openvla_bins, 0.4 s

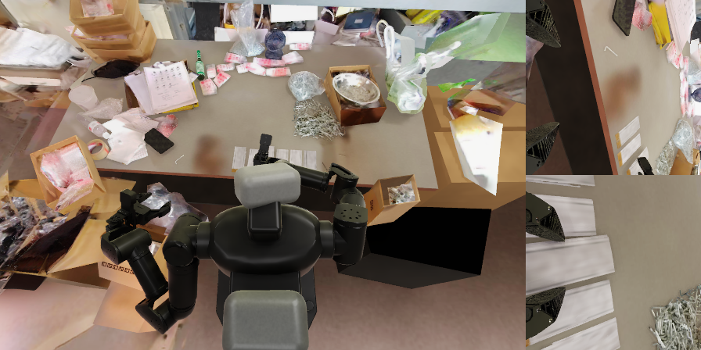R 24 -77 1390, 16 -15 98, 97 21 -12, 60. L -427 92 1183, 34 -40 85, 92 33 -21, 92. Camera 1231, -1 -46 -89

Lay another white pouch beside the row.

128 135 140 128 128 128 157 128 128 128 128 128 128 255
